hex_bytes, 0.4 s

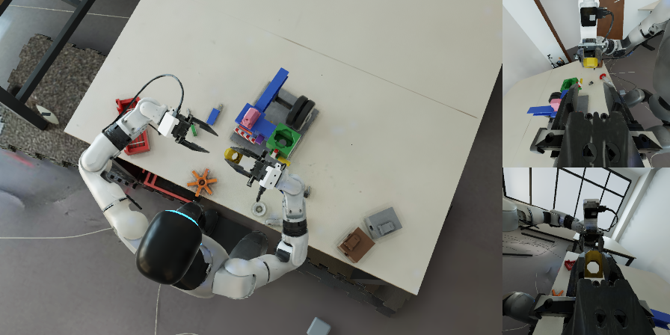R -47 1096 291, -89 -18 42, 46 -28 84, 29. L -104 1109 328, 88 19 -43, -46 28 -84, 43. Camera 1398, 0 97 23, 100 0 0

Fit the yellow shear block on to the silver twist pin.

800800800800800800FFF8117F08C27DC8197ED799
